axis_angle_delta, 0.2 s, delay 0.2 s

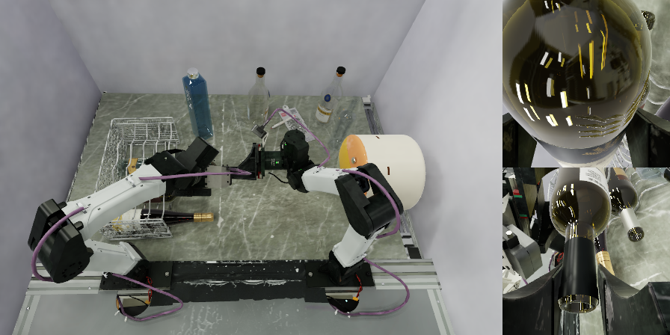R 259 17 171, 1 100 -6, 66 -5 -75, 29. L 269 166 157, 55 -2 -83, -83 0 -55, 74. Camera -189 1 931, 52 -4 -85, -1 -100 4

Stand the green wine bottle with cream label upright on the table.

right position: 0.9 -3.5 2.7; rotation: -0.89 0.28 -0.37 4.9; gripper: 0.0
left position: 2.4 -3.6 6.7; rotation: -0.66 -0.72 0.22 13.1; gripper: 3.3
